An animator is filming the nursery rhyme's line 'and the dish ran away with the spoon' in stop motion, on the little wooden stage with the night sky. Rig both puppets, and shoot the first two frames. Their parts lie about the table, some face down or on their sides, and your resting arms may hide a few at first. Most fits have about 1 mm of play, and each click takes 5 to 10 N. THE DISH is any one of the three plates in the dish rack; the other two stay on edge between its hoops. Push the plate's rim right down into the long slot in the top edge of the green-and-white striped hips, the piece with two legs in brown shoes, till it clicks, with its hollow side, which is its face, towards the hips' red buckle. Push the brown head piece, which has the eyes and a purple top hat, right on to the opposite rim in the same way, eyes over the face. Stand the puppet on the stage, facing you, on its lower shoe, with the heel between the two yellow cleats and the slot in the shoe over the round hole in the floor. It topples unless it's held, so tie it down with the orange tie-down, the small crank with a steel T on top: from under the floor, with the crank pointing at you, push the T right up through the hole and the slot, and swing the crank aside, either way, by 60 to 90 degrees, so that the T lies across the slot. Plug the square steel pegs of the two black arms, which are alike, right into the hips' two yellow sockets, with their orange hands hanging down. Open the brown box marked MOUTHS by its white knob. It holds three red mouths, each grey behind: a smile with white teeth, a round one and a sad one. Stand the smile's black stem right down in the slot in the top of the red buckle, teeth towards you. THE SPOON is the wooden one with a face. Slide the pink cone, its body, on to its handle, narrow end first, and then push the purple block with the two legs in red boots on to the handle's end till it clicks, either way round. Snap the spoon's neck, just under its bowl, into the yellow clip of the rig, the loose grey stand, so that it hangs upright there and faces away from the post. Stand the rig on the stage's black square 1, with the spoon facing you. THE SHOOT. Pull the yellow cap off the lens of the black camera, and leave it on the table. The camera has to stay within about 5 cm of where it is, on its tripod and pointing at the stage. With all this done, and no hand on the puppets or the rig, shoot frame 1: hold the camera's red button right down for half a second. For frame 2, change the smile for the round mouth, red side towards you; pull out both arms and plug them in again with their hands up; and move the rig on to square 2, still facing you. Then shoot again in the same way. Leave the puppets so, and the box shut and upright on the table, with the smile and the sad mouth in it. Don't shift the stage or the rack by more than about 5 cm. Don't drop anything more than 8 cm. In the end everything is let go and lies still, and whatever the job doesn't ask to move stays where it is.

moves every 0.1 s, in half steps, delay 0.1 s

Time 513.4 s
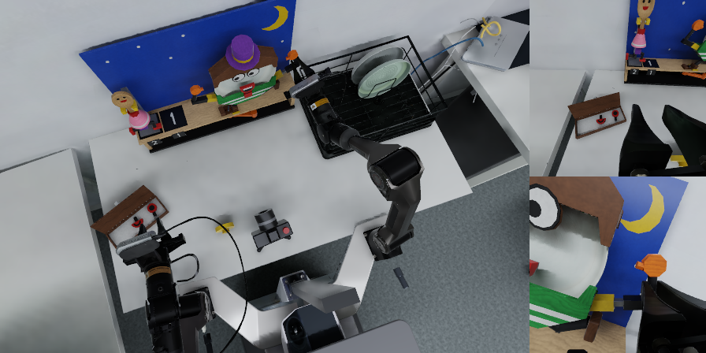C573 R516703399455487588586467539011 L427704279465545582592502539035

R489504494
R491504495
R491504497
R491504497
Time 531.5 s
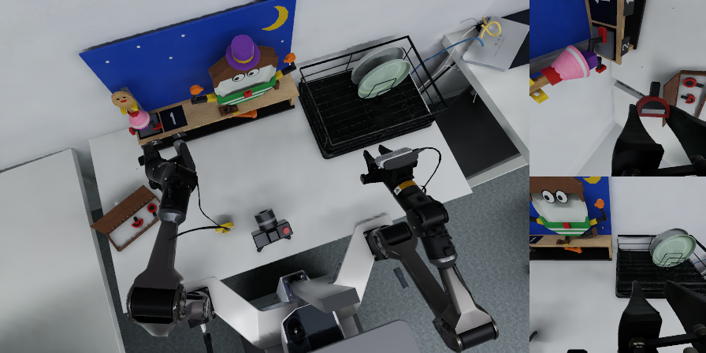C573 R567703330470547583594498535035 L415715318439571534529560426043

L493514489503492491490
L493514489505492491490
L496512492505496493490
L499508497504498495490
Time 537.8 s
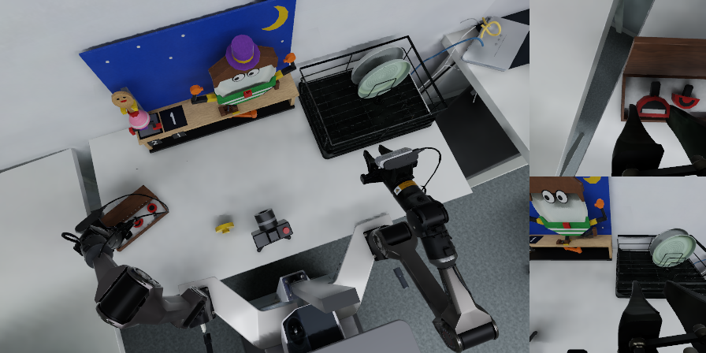C573 R567703330470547583594498535035 L384761275487598514573500569043

L506520496
L506520496
L506520496
L508520496
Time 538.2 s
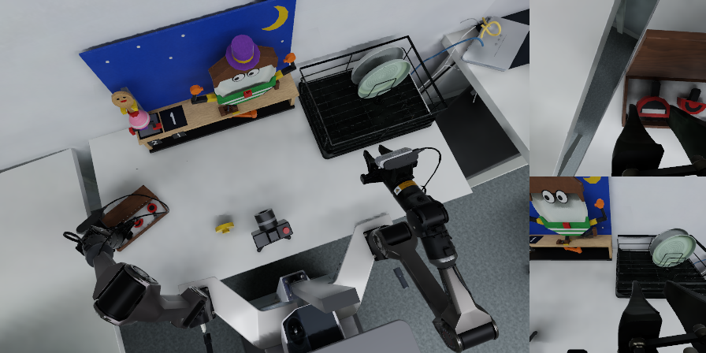C573 R567703330470547583594498535035 L383764275486598514572500570043

L508514496
L508510494
L508506496
L510506497
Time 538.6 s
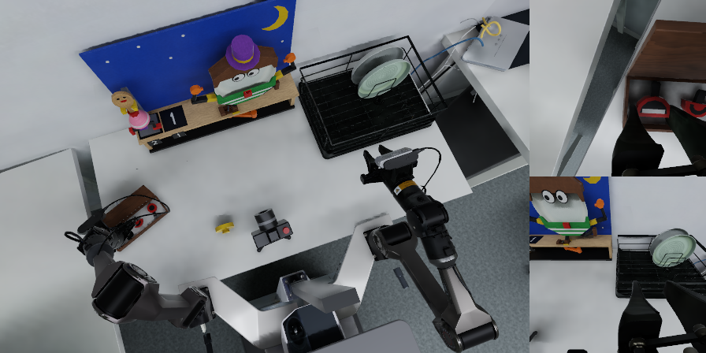C573 R567703330470547583594498535035 L383765275486598514572500570043

L510506497
L510506495
L508504496
L503502497
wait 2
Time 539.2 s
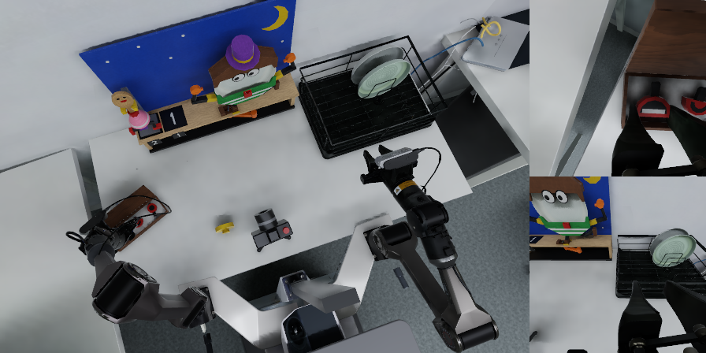C573 R567703330470547583594498535035 L384766274487598513572500569043

L500500500500500500514
L499500502500500500506
L504478501
L508454501
L517426517500506500500
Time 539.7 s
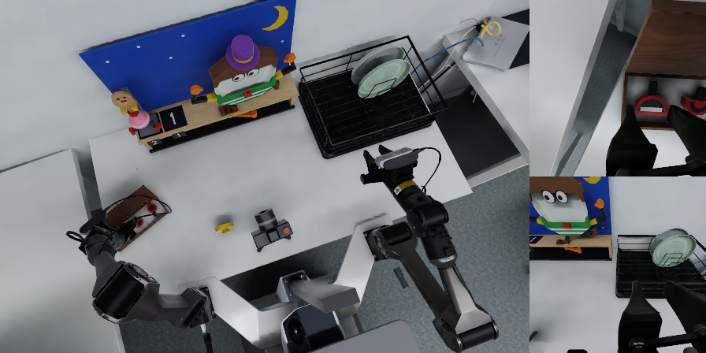C573 R567703330470547583594498535035 L384765274487598513572501569049

L523408531501512498500
L538408554501518498500
L550414568498522499500
L560446572498524499500
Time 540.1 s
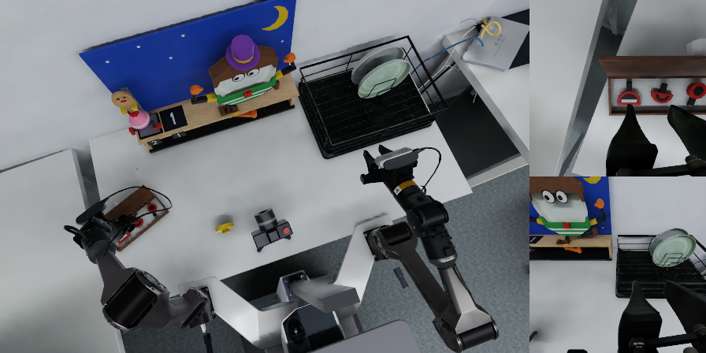C573 R567703330470547583594498535035 L389752281488598514577500564049

L557474567498522499500
L551492554498518499500
L534496535498512499500
L527508526498508499500
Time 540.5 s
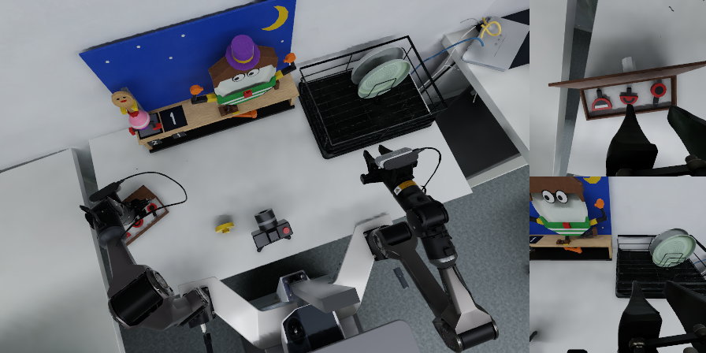C573 R567703330470547583594498535035 L397748291489598515584501554049

L522516521498508499500
L521518520498508499500
L517518519500506500500
L514516513
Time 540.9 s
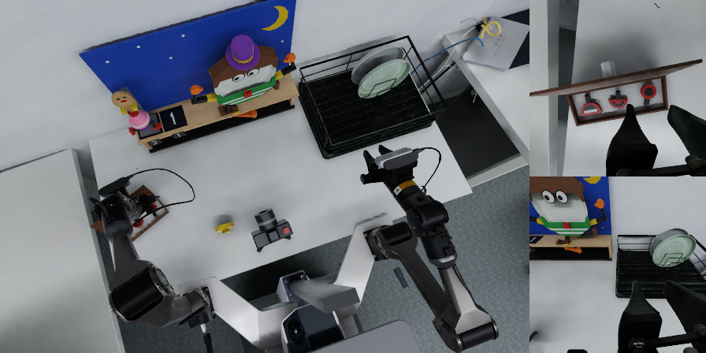C573 R567703330470547583594498535035 L402750295490598515587501549049

L511514512500504500500
L509512510
L509512510500504500500
L509512510
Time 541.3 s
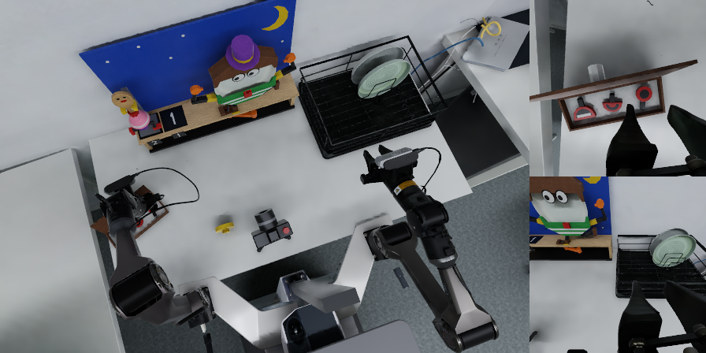C573 R567703330470547583594498535035 L403752297491598515588501548049

L507510509500504500500
L504506506
L501504503
hold
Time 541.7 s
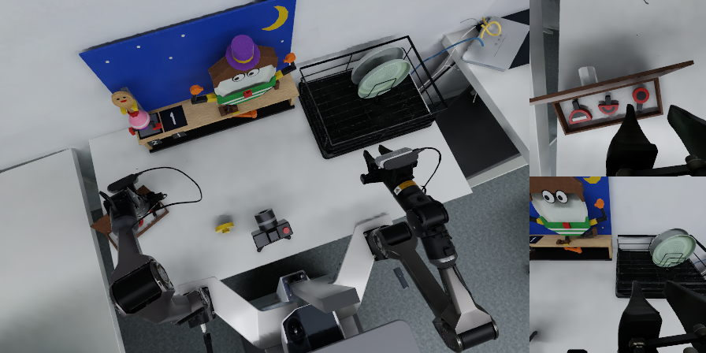C573 R567703330470547583594498535035 L405753298491598515588501547049

hold
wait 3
L500500500500500500489
L500500500500500500489
L500500500500500500494
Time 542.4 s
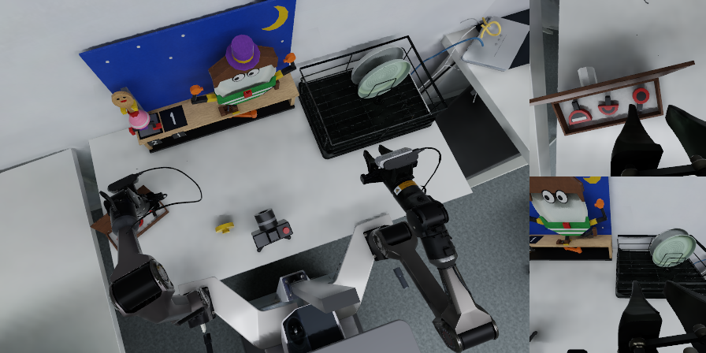C573 R567703330470547583594498535035 L405753298491598515588501547039

hold
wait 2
L499518504
L495534507
L495538507
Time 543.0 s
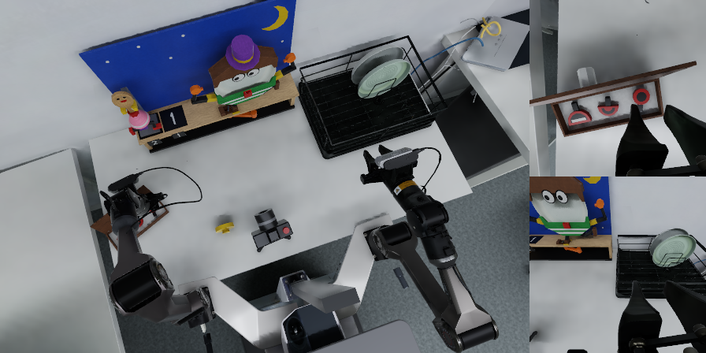C573 R567703330470547583594498535035 L404756298491598515588501547039

L497534508
L498528506
L498524506
L498522506
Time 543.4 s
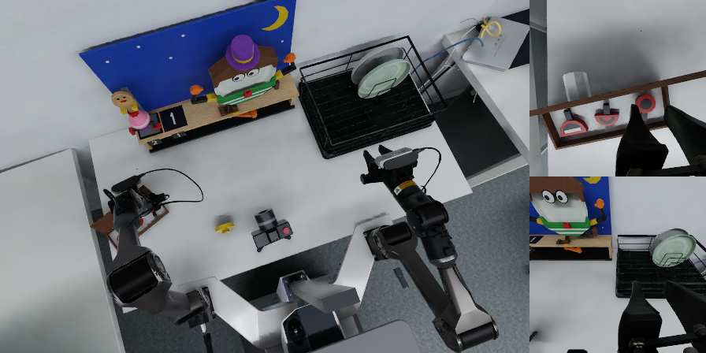C573 R567703330470547583594498535035 L404761299491598515588501547039

L499516504
L499514504
L499514504
L499518504
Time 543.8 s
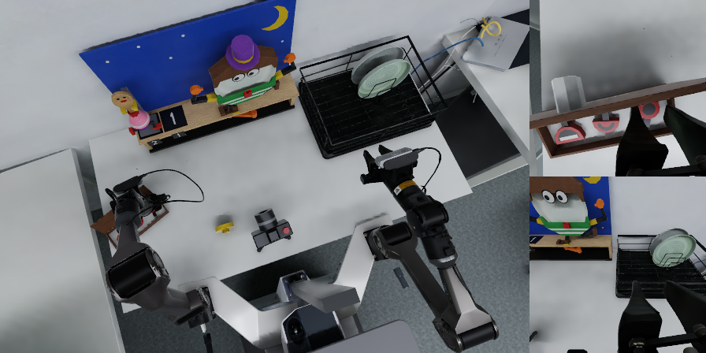C573 R567703330470547583594498535035 L403764300491598515588501547039

L499514504
L499508502
hold
hold
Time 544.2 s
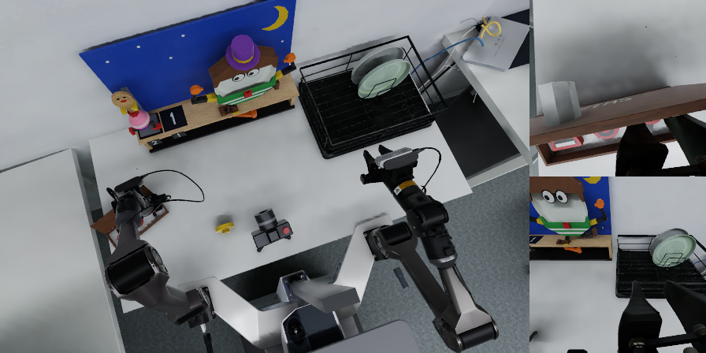C573 R567703330470547583594498535035 L403766300491598515589501546039

hold
L502500501500500500461
L500500500500500500461
L500500500500500500472
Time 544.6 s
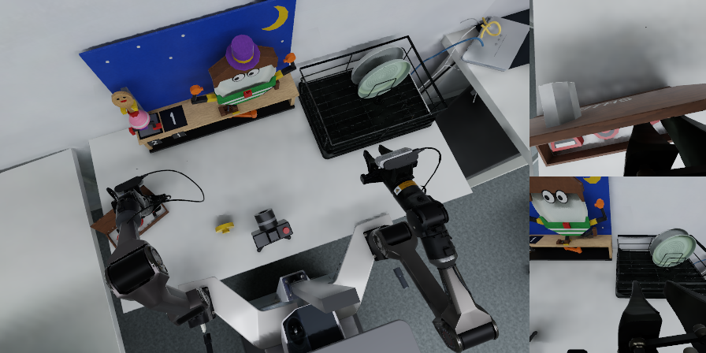C573 R567703330470547583594498535035 L403766300491598515589501546029

L500500500500500500472
L500500500500500500472
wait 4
L506474500500502500490
L511446500500504500490
L544428496500520500490
L574420494498534499490
L589436493498542499490
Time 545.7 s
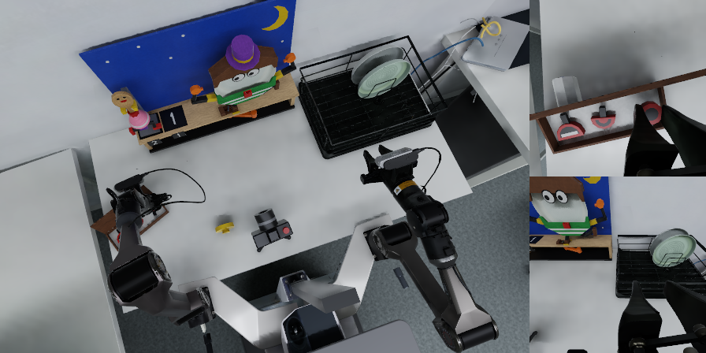C573 R567703330470547583594498535035 L407759300491598516591502541029

L594452491496544499490
L574470490496534499490
L573474492497534497490
L579474494497538497490
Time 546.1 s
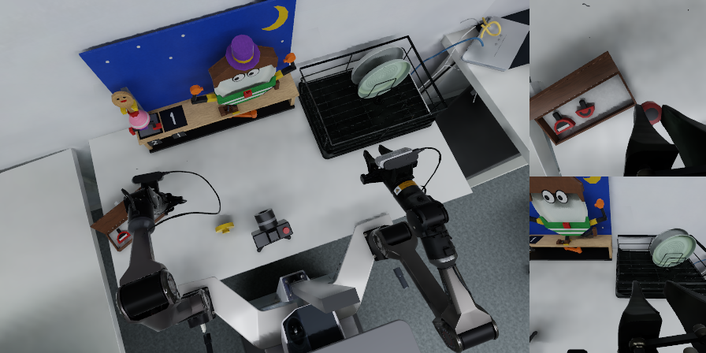C573 R567703330470547583594498535035 L420752300494598517598503519029

L563480495499530497490
L566482498499534497490
L571484502499538497490
L584484508497546497490
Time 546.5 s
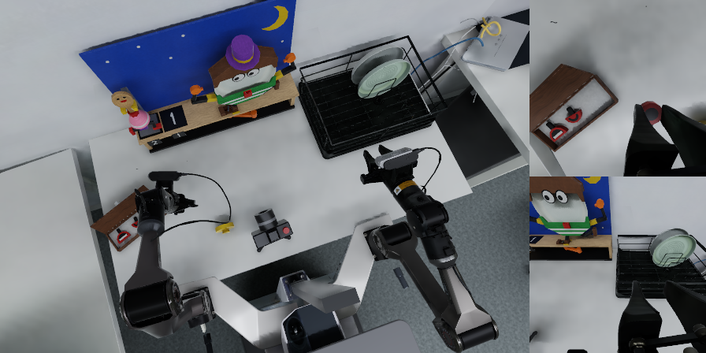C573 R567703330470547583594498535035 L431749300498598517600503496029

L589486512497548497490
L590488521499548496490
L590492527499548496490
L563496520499534497490
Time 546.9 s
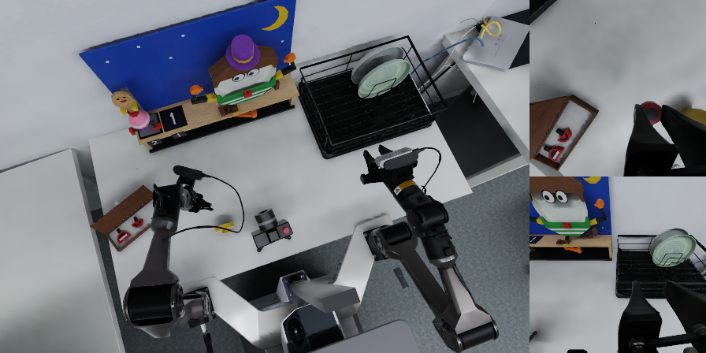C573 R567703330470547583594498535035 L445748303503599517595502468029

L560500521499532497490
L567504528499534497490
L561504526499530497490
L567506528499530497490
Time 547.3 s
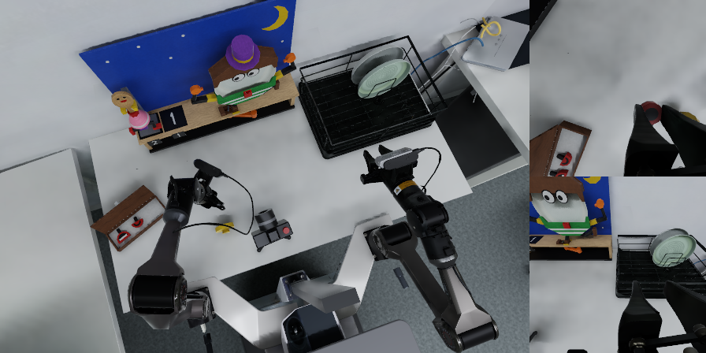C573 R567703330470547583594498535035 L453749307506599515588502453029

L570510531499530497490
L572512531499530496490
L574516532499532496490
L577518535501530496490
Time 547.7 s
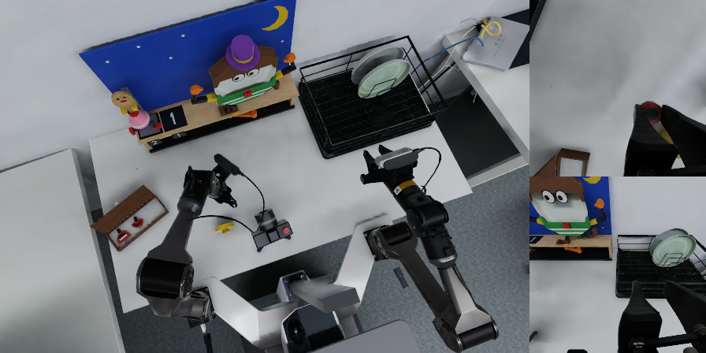C573 R567703330470547583594498535035 L464752311509599513578501438029

L578520538501530496490
L560514529501522496490
L551512524501518496490
L544510520503514497490
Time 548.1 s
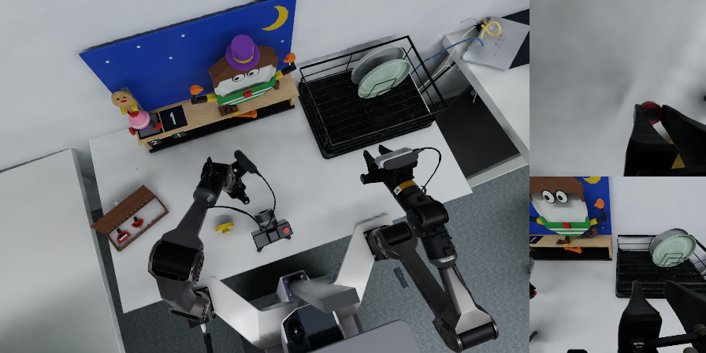C573 R567703330470547583594498535035 L475756316512599510566500425029

L544510520503512497490
L538508518503510497490
L533506516501508496490
L527502514501506496490
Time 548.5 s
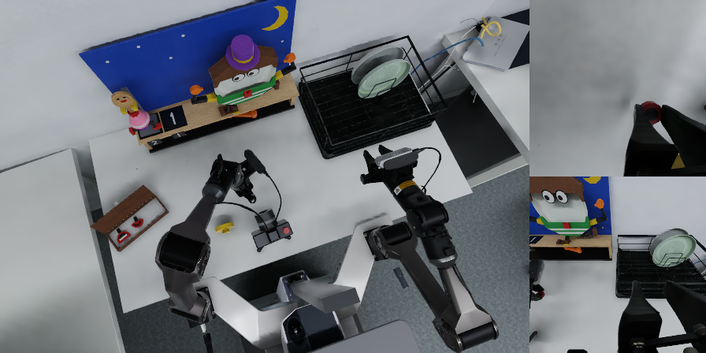C573 R567703330470547583594498535035 L480759318512599510561500421029

L525500513501506496490
L523500512501506496490
L523500512501504496490
L524502510501504496490
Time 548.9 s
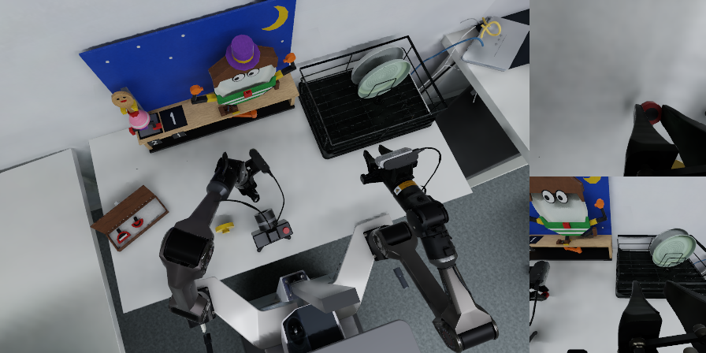C573 R567703330470547583594498535035 L483760320513599509558500419029

L518498508
L514496507
L509492505
L508492507
